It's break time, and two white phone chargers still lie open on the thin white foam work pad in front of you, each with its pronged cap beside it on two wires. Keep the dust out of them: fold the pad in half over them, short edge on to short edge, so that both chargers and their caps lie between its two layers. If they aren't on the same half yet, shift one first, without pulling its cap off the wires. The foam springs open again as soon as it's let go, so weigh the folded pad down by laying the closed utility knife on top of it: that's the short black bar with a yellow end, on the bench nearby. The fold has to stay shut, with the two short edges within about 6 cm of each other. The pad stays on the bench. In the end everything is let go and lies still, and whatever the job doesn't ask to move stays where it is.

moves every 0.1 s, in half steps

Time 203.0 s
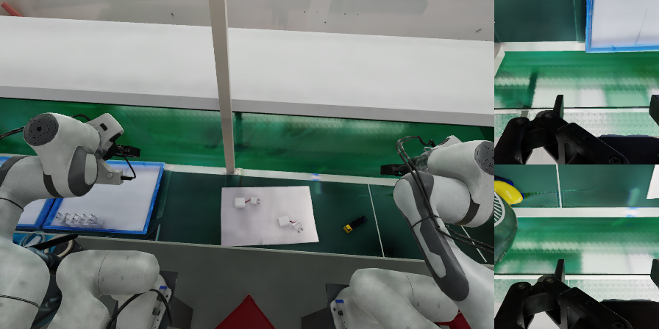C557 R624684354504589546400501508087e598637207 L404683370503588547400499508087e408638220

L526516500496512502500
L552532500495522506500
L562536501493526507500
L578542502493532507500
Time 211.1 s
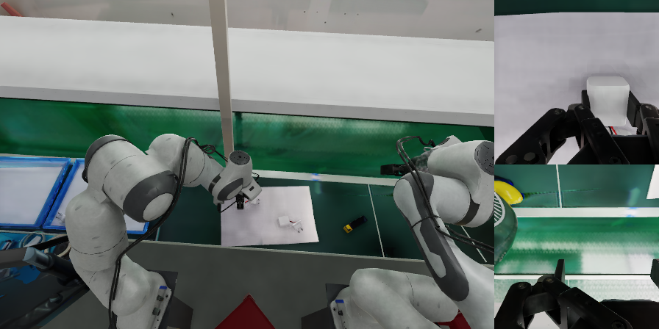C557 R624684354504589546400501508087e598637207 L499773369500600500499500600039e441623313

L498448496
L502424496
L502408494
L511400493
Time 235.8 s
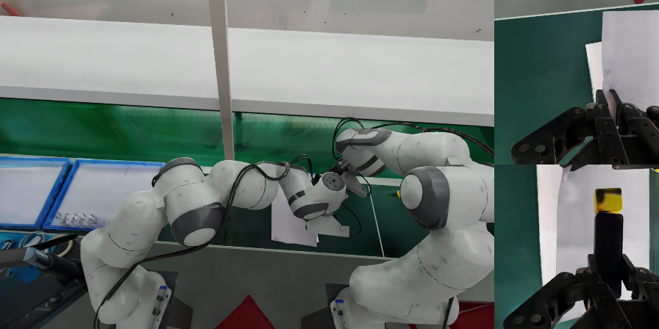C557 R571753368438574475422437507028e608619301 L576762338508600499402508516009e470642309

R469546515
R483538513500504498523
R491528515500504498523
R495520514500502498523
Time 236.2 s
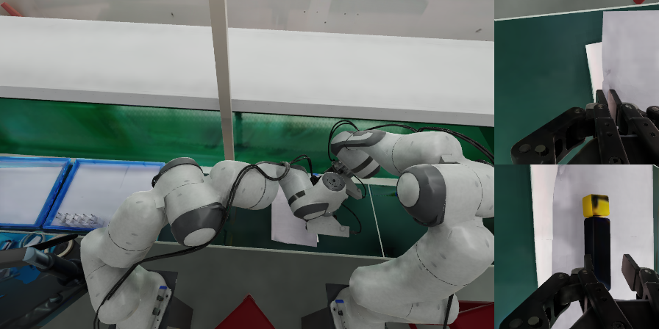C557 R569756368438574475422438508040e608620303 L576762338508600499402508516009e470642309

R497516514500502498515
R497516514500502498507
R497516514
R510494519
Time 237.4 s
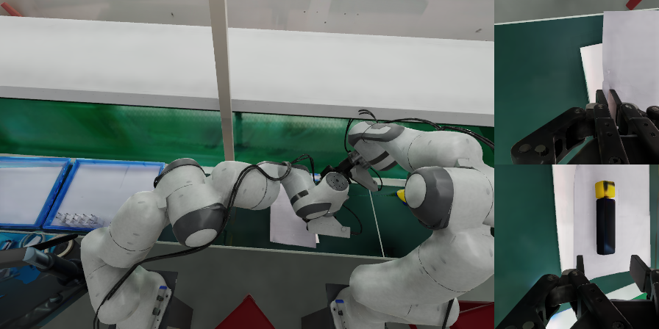C557 R584747374439576480421439510052e610618298 L575763337503600497401504516009e471643309

R587470461500496494500 L515522509507500513492
R591470457500496496500 L515522513507500515492
R595470454502494496500 L513522517509500517492
R588472453502494496500 L514520519509500515492
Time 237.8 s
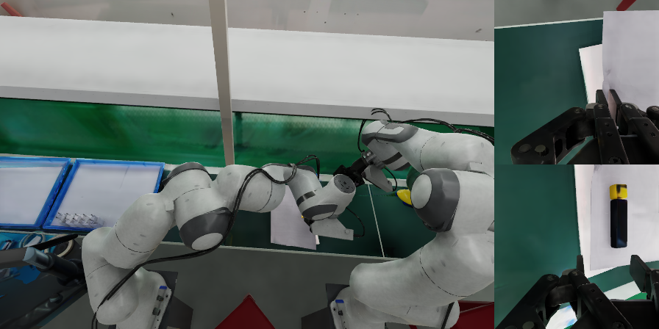C557 R596744373441578481420441511052e612617295 L575765336496600497401497516009e474647308

R590470453502494496500 L516522519511500515492
R592468450502494496500 L514524519511500515492
R585470453502494496500 L514522519511500515492
R571458456500494498500 L514522519509500515492
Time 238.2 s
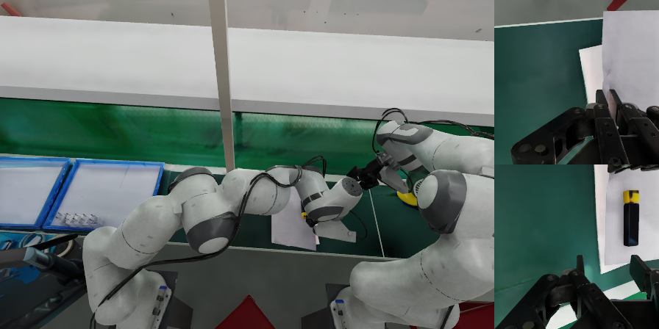C557 R608742370442580483418443511052e613616292 L576767336490599498402490516009e477651308

R553450462500494498500 L514522521509500515492
R541444467500492498500 L514520521511502515492
R530452472500492498500 L514518523511502511492
R524454474498492498500 L514516521511502509492
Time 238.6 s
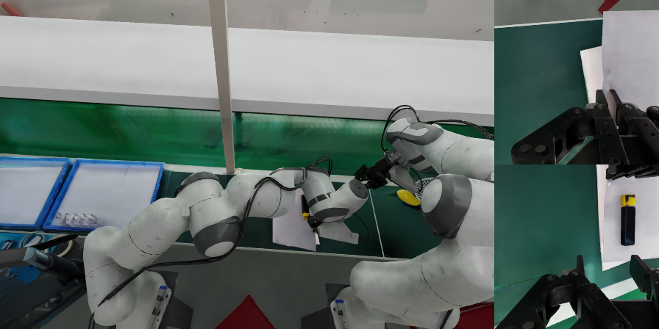C557 R613736368443580484418444510052e613614288 L576769336484599498402485516009e480656307

R520460474498492500500 L512514523511500509492
R518462474496494500500 L510512523511500509492
R518464474496494498500 L510512523511500509492
R518466474496494498500 L510512521511502507492
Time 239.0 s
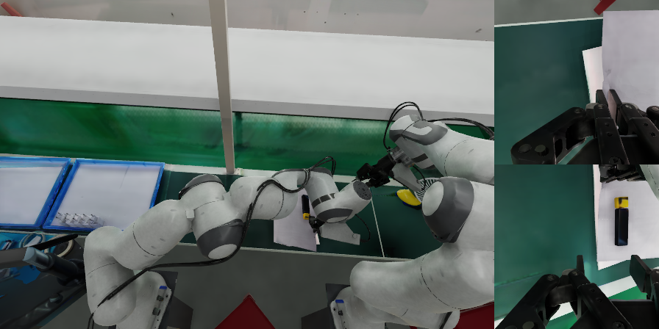C557 R613733368443580484418443509052e612614286 L577769336481598499403481516009e482659307

R518466476496496498500 L508514521511502507492
R518464476496496498500 L508514521511502507492
R518470476496496498500 L506512524511502507492
R518476476494496498500 L508508523510500505492
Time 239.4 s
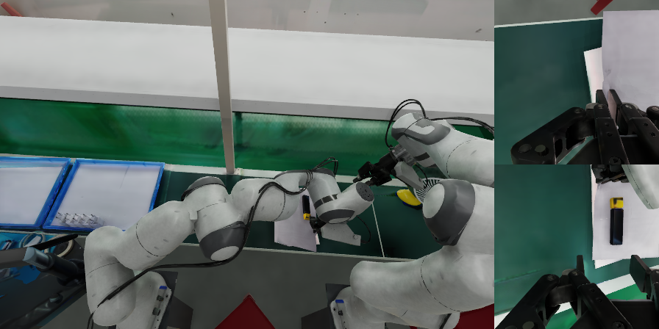C557 R614730368442580485418443508052e612613285 L577770336479598499403479516009e483661307

R516482475494496498500 L506508524510500503492
R516486475494496498500 L506506524510500503492
R516486477494496498500 L504506522510502503492
R516486477494496498500 L504504520508502503492
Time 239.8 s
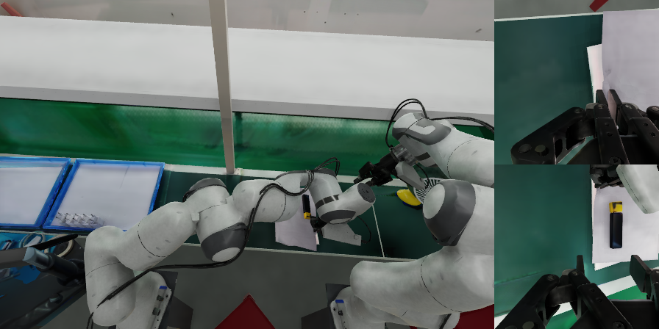C557 R614730367443580483418443508052e612613284 L577771337478597501404478515009e484663307

R515486481 L503504516
R509490489 L503502512
R504494494 L501500508
L498500504
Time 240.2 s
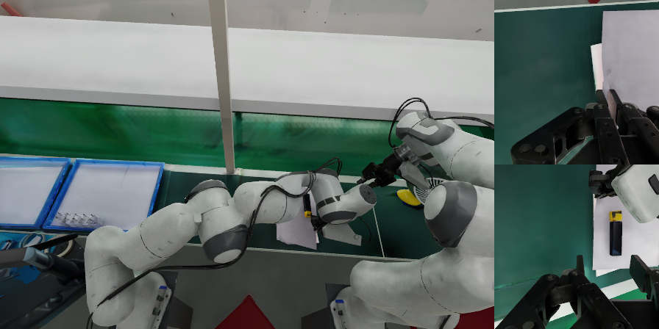C557 R616728365443580481418444508052e612613283 L578771339477597504404477515009e484665306

hold
R498502500
R498504500
R498504500
R498504500
R498504500
R498504500
R498504500
R498504500
R498504500
R498504500
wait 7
L500496500500500498519
